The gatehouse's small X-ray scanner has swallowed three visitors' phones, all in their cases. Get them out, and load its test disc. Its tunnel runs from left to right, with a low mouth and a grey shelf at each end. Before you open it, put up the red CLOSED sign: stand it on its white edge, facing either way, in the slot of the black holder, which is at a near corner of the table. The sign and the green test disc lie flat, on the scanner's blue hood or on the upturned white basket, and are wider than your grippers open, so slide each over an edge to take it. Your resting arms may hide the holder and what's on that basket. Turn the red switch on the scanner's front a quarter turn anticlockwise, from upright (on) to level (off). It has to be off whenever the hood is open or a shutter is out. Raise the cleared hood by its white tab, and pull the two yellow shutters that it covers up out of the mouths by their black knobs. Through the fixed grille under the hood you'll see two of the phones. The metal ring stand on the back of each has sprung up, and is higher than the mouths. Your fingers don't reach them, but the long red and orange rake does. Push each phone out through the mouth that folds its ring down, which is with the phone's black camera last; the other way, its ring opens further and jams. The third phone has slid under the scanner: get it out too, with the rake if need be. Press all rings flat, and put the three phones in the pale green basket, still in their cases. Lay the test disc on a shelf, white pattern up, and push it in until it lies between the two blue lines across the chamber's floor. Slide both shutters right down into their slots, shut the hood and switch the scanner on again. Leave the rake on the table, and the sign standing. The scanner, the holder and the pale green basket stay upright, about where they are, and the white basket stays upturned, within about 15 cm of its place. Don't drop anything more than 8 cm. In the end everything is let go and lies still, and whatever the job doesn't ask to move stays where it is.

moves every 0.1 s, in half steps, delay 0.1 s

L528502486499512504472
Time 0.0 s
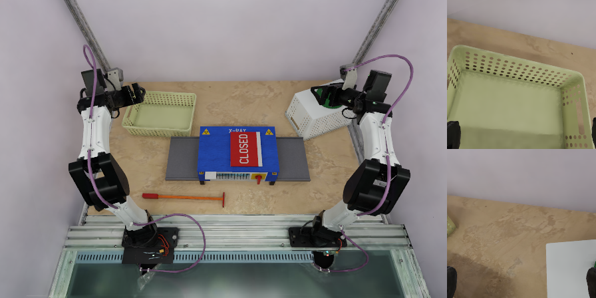C560 R584666409450538578586528542089 L411677410520561577595468501089

L555504473498526509472
L564504467496530511482
L583490459500542516500
L594474454506550517500
L579470460507544515500
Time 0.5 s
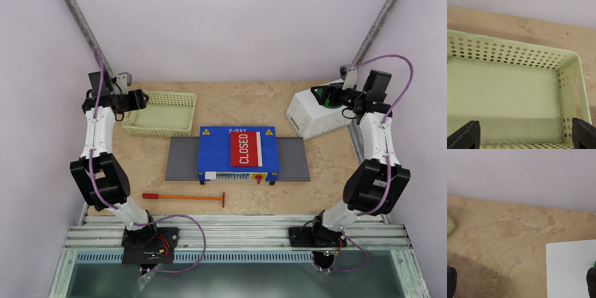C560 R584666409450538578586528542089 L418681407526566571596472492061

L584472456507548513500
L588478454505550513500
L575478461505544511500
L583472457507548513500
L586466454509550512500
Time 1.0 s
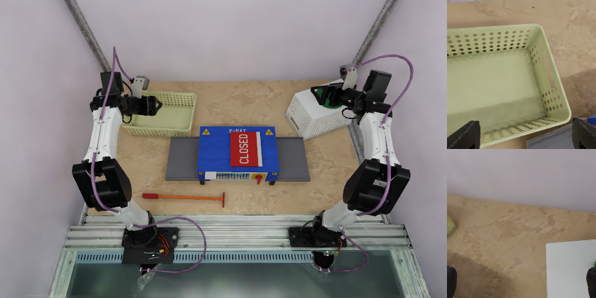C560 R584666409450538578586528542089 L431682401537570562593478469061

L573460461510544510500
L581454459512546510500
L583452459514548509500
L572454463514542507500
L581454457512546508500
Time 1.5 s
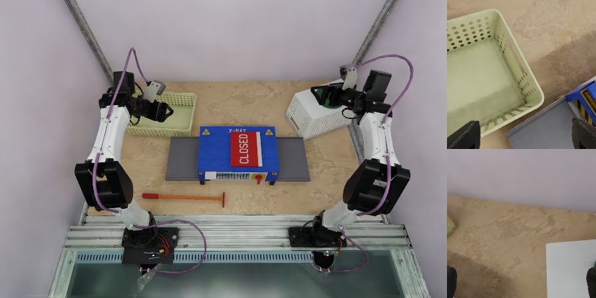C560 R584666409450538578586528542089 L443682395546573551584484448061

L582456455512548510500
L569456462512540508500
L577464458510544508500
L576468454508544508500
L565470461508538506500
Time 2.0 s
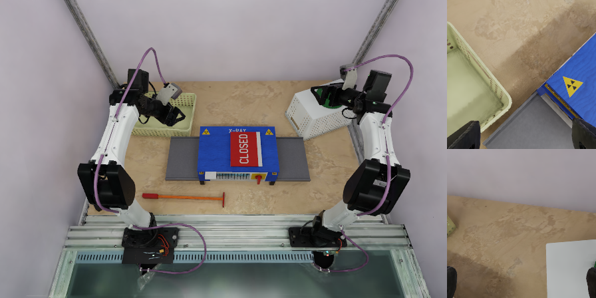C560 R584666409450538578586528542089 L456680389552575541571489430061

L573476459506542507500
L573482459502544510500
L562484466502538508500
L569488462502542510500
L568492456501542512500
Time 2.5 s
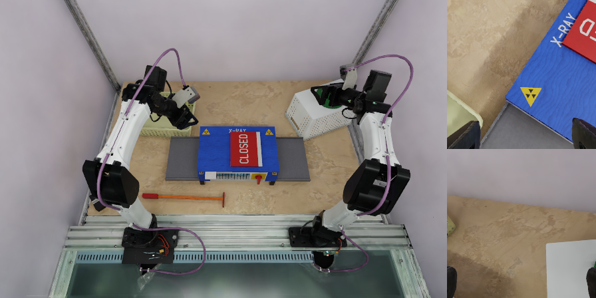C560 R584666409450538578586528542089 L469677383556578529553493415061

L558488464502536510500
L567488460504538509500
L567490460504538509500
L558488468504534507500
L565490463504538507500
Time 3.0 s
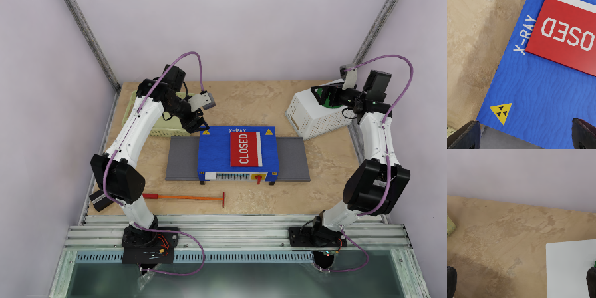C560 R584666409450538578586528542089 L482677377556581517533496406061

L557492463502536510500
L556492459502536510500
L553490461504534507500
L540492466501528506500
L531492475503522503500
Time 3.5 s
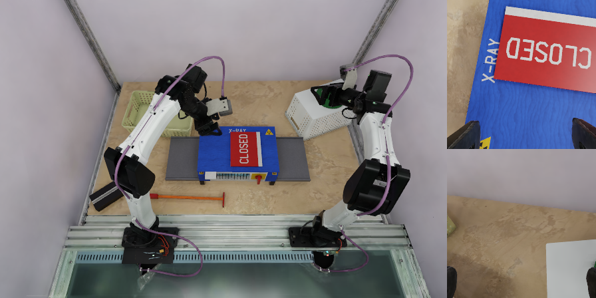C560 R584666409450538578586528542089 L493677372555584506514498401061

L528490477503518503500
L524490478502516502500
L522488481502514502500
L521490483502514502500
L521490485502514502500
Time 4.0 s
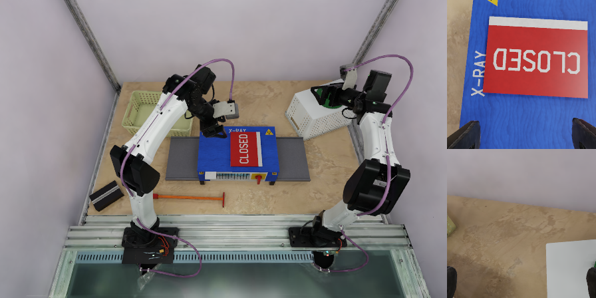C560 R584666409450538578586528542089 L498677370553585503506499400061

L521490483502514502500
L515490486502512500500
L510490488502510500500
L506490488502508500500
L506490490502506500500
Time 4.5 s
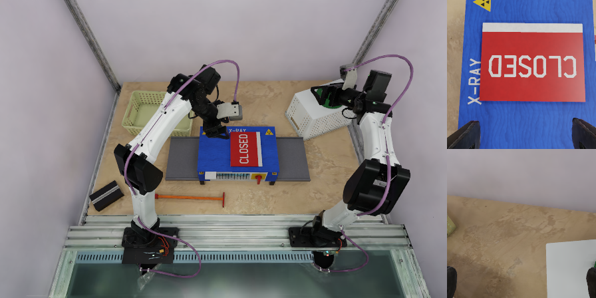C560 R584666409450538578586528542089 L500677369552585501502500400061

L506490490502506498500
L506490490502506498500
L506490490
L505492493
L503494495
L501498496
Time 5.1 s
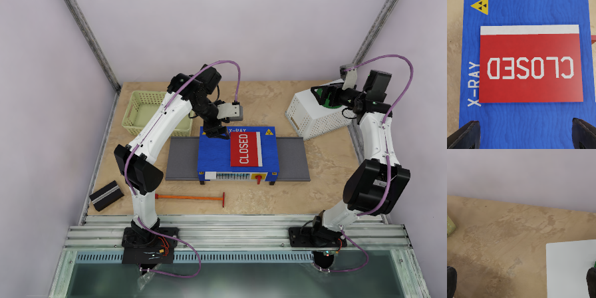C560 R584666409450538578586528542089 L501676368552585501500501400061

hold
hold
hold
L527514502498496502500
L552528505501494506500
L568538509502490508500
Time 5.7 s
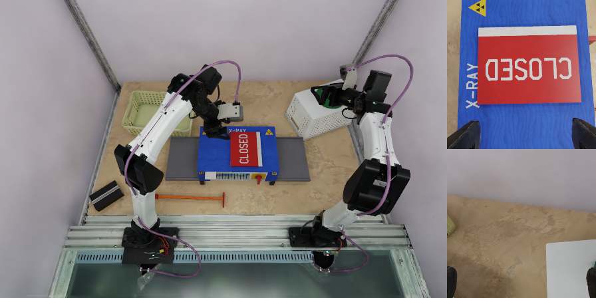C560 R584666409450538578586528542089 L502677367552585499499500400061

L575548516503488512500
L572550521503486514500
L566542522505488511500
L568544518505488511500
L569544515507490511500
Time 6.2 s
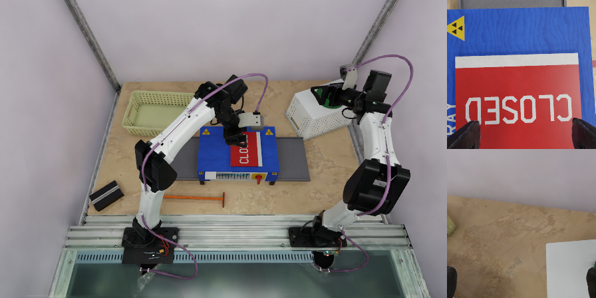C560 R584666409450538578586528542089 L517686365547588496498497400061

L567540516507490511500
L572540521510492506500
L573538523511492504500
L567536524511492502500
L553524525510492500500
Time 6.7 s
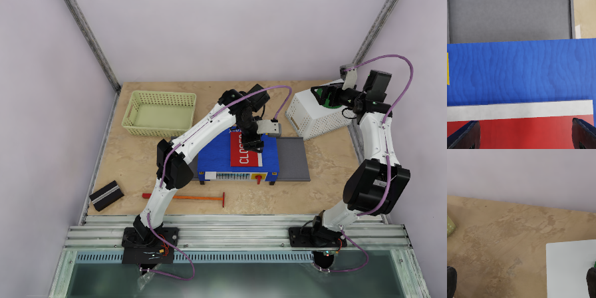C560 R584666409450538578586528542089 L531694364543590497497498400061

L532530524508492500500
L511532522506492501500
L502536520507492503500
L498532517507492503500
L500512516510492498500
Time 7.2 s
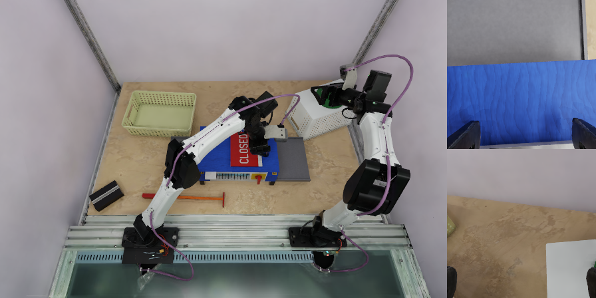C560 R584666409450538578586528542089 L536702365541591496496497400061

L500498516509492496500
L497504515508492498500
L497510515506492501500
L494514512507492503500
L494518512505492503500
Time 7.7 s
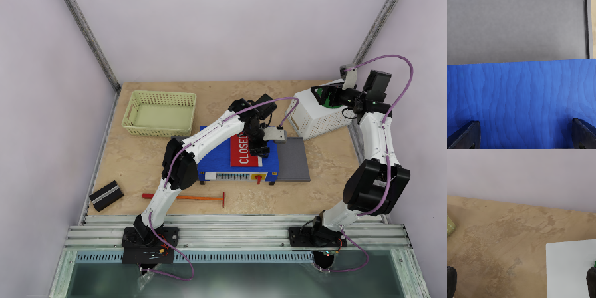C560 R584666409450538578586528542089 L536704365542591497497498400061

L494516512505492503500
L494516512503492503500
L494516512503492505500
L494516512503492505500
L494516512503492505500
L494516512503492505500
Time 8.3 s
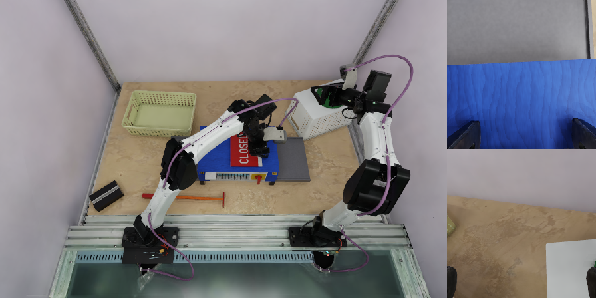C560 R584666409450538578586528542089 L536704365543590498497499400061

L494516510503494505500
L494516510503496505500
L494516508503496503500
L494514508
L494514508
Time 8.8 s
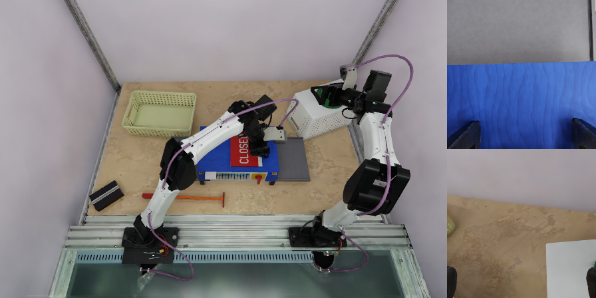C560 R584666409450538578586528542089 L536704365543590500499500400061

L493514506
L493514506
L493514506
L493514506
L493514506
L493514506
L493514506
L496504509501500504500
L496496511502502502500
L476496510
L457498508
L438500506503504503500
L419500506501504506500
L409502504500504510500
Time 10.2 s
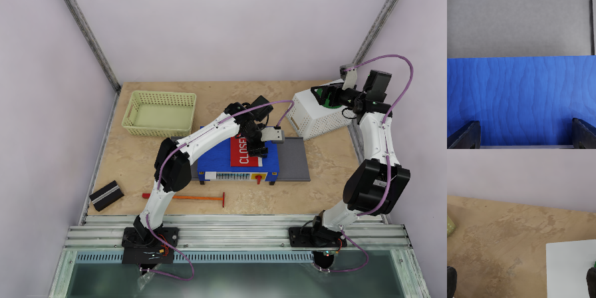C560 R584666409450538578586528542089 L534704366546589501500502400061

L406504501498504511500
L405506497497506513500
L404508493497506513500
L404510491495506513500
L401512487495506515500
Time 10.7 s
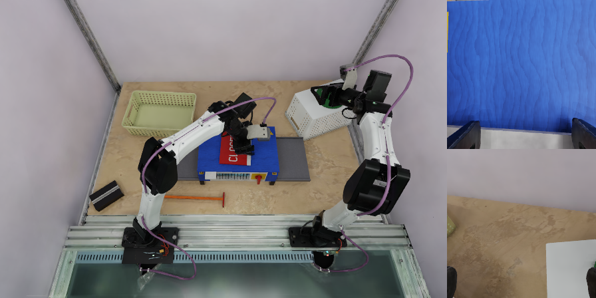C560 R584666409450538578586528542089 L522702367548588503501503400061

L401514487495506515500
L404516485495506515500
L425516484495508515500
L431516485493508514500
L435516484493508514500
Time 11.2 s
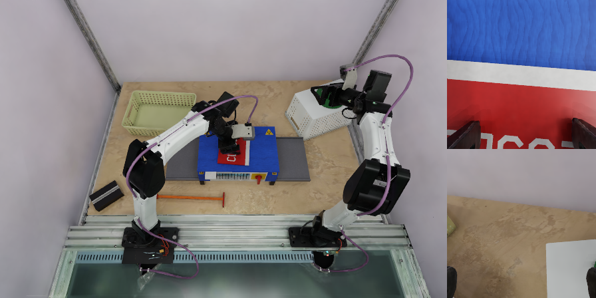C560 R584666409450538578586528542089 L510702368547588504502504400061

L431516483493508514500
L436516482493506516500
L443516482493506516500
L447516481493506516500
L444516480491506514500
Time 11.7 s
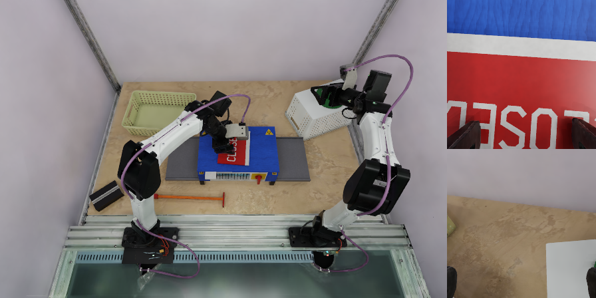C560 R584666409450538578586528542089 L505702368547588504501504400061

L444516480491504514500
L446516479491504514500
L446516479491504516500
L450516480491506514500
L456516479491506514500
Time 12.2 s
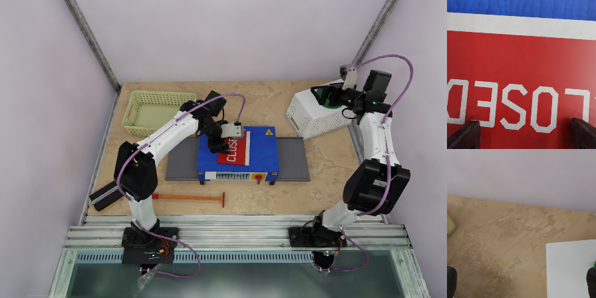C560 R584666409450538578586528542089 L501702369547588504502504400061

L460516478491506514500
L462516478491506516500
L464516477491506514500
L464516477491504514500
L467516479491504514500
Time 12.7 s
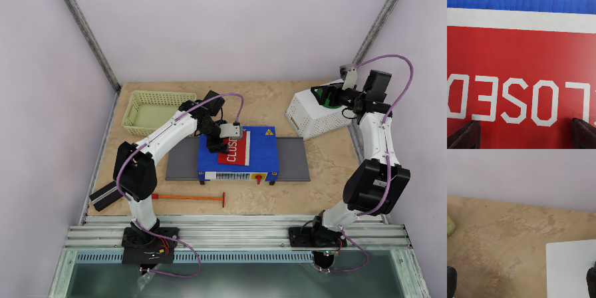C560 R584666409450538578586528542089 L500702369547588504501504400061

L468516478491504514500
L470516478491504514500
L470516478491502514500
L471516480491502514500
L473516479490502512500
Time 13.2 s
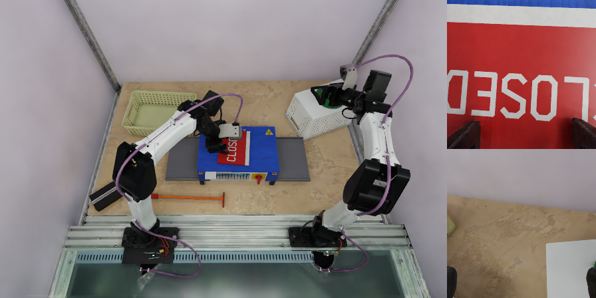C560 R584666409450538578586528542089 L499702369547588504500505400061

L473516479490502512500
L473516479490500512500
L473516479490500512500
L475516479490500512500
L475516481490500512500
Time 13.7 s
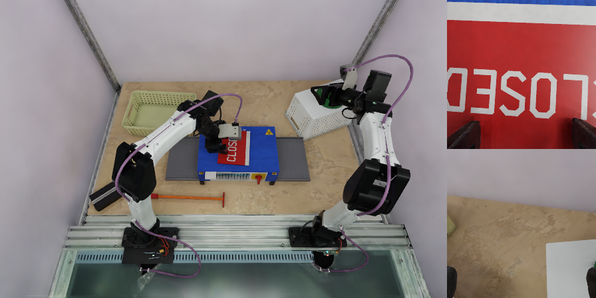C560 R584666409450538578586528542089 L499702369547588504500505400061

L477516481490500512500
L477516481490500512500
L477516481490500512500
L477516481490500512500
L477516481490500512500
L477516481490500512500
L477516481490500512500
L477516481490500512500
L477516481490500512500
L501514487489500513500
L523514495489498513500
L531508493487500513500
L538502494490500508500
L535486490493502504500
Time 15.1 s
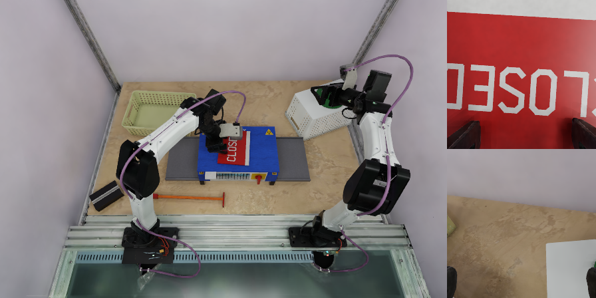C560 R584666409450538578586528542089 L499703368540591501500501400061

L534470488494502499500
L534446494496502493500
L533420499499500488500
L533422501502500483500
L533432499504500483500
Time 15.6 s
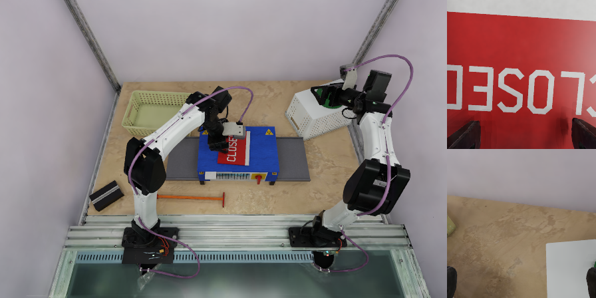C560 R584666409450538578586528542089 L499700369534594499500499400061

L530456495500500484500
L530460497500500484500
L535460500502500481500
L535458502504500481500
L535464502504500481500
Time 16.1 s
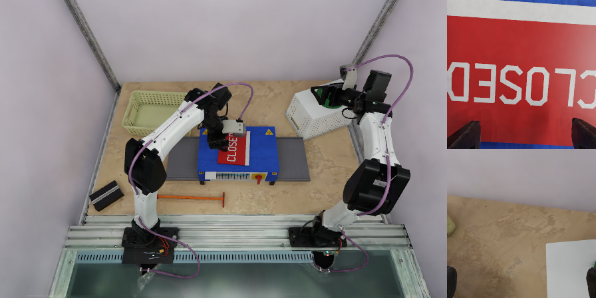C560 R584666409450538578586528542089 L499697368534594499500499400061

L528474498500502484500
L522482499501502487500
L515486501502502491500
L509492502
L504496501
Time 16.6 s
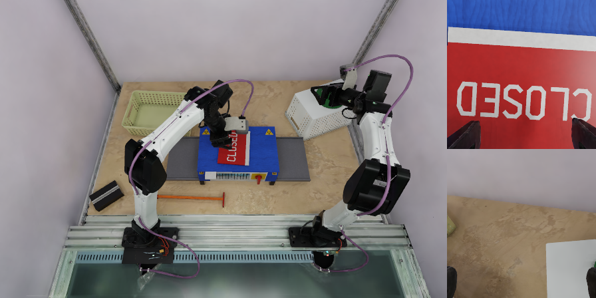C560 R584666409450538578586528542089 L503694368540592499500499400061

L500496502
L498498502
L496498501
L496498501
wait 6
L526502496
L556508494498502502500
L576512491
L587526497499506504500
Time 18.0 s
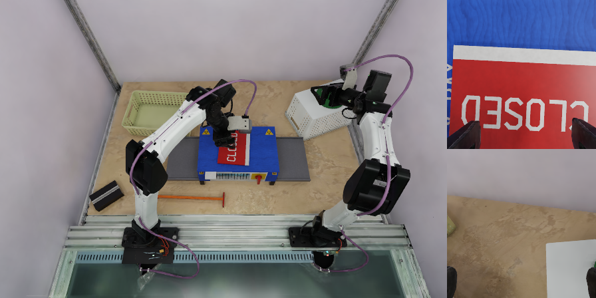C560 R584666409450538578586528542089 L508691368543590501498502400061

L582544500497504507500
L577542507499504504500
L563536506499504504500
L538544506
L517554504497498505500
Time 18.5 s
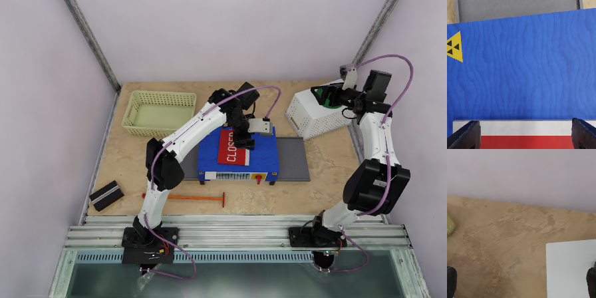C560 R584666409450538578586528542089 L524693367544590500491504400061

L502564502495496507500
L500562502495496507500
L500548502497498505500
L502536502
L500536500
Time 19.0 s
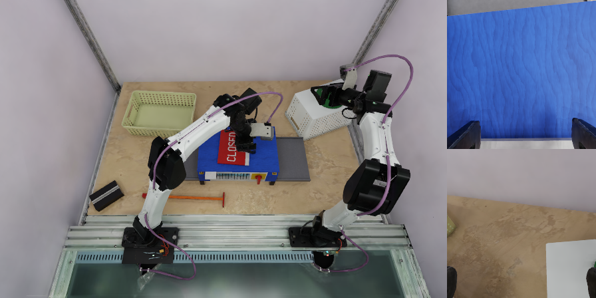C560 R584666409450538578586528542089 L525700367543590498492502400061

L498534498499498504500
L497530497
L497526497499498504500
L497520497
L497520497
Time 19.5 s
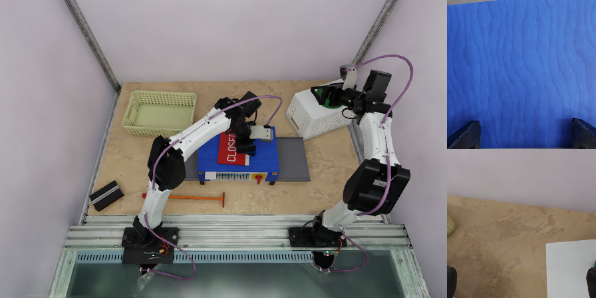C560 R584666409450538578586528542089 L525704367542591498492501400061

L497520497
L497520497
L497520497
L497520497
L497518497
L497518497
L497518497
L497518497
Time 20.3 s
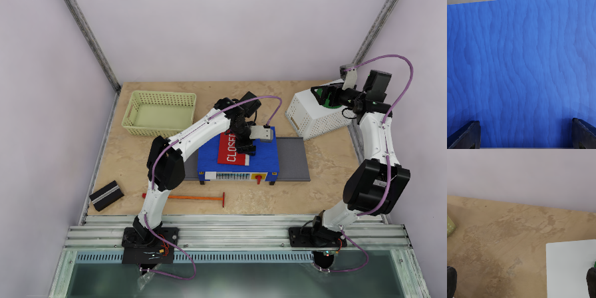C560 R584666409450538578586528542089 L525704367543590499493502400061

L497518497
L497518497
L497518497
L497508497499502504500
L498500498498504502500
L477502499
L457502499
L437504502499504504500
L422504501497504507500
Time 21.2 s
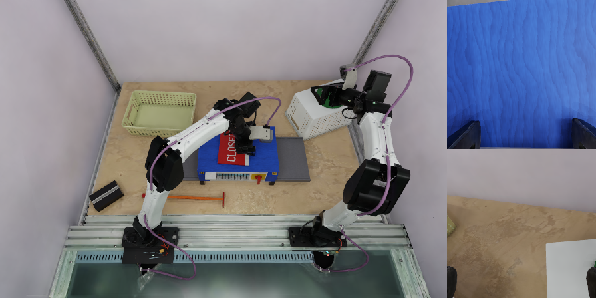C560 R584666409450538578586528542089 L524704367544590500492504400061

L413506503495504507500
L409506504496504509500
L405508505496502509500
L403510505494500512500
L420512502495500513500
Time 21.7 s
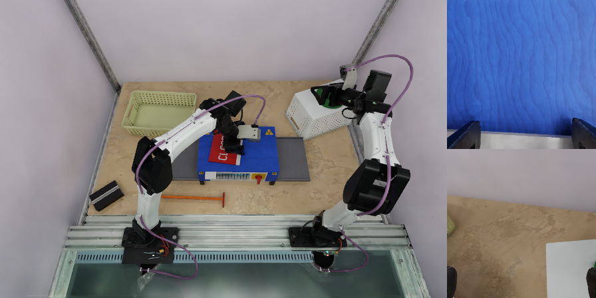C560 R584666409450538578586528542089 L514703368546589499492503400061

L424514501495502513500
L428514500495502513500
L424516499495502513500
L432516497495502515500
L439516495495502515500
